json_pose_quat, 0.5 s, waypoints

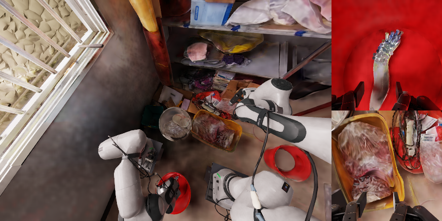R 419 -254 578, -4 7 -100, 90 -42 -7, 49. L -286 8 48, 12 1 -99, 25 -97 2, 57. Camera 76 -5 1346, 28 27 -92, 34 -93 -17
{"right": {"position": [0.419, -0.254, 0.578], "rotation": [0.040, -0.844, -0.535, 0.000], "gripper": 0.049}, "left": {"position": [-0.286, 0.008, 0.048], "rotation": [0.003, 0.990, 0.125, 0.062], "gripper": 0.057}}

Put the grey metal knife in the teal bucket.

{"right": {"rotation": [0.040, -0.843, -0.536, 0.000], "gripper": 0.050}, "left": {"position": [-0.274, 0.011, 0.186], "rotation": [0.003, 0.990, 0.123, 0.064]}}
